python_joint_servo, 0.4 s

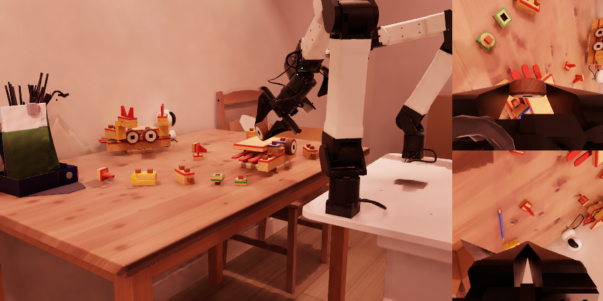R joints -2 62 53 -39 -9 31, 312 -291 208, 65 14 -74, 34 83 45, 0. L joints -46 85 55 -31 -30 66, 304 114 138, 64 5 -77, 75 -27 60, 51. Camera -296 1139 334, 56 -80 -21, -82 -58 0
right.servo_j([-0.041, 1.082, 0.919, -0.673, -0.159, 0.537])
right.gripper.move(0.000)
left.servo_j([-0.807, 1.480, 0.967, -0.549, -0.528, 1.154])
left.gripper.move(0.051)

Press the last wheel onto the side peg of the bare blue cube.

right.servo_j([0.169, 1.207, 0.991, -0.723, -0.041, 0.674])
left.servo_j([-0.867, 1.482, 0.960, -0.585, -0.556, 1.255])
left.gripper.move(0.039)
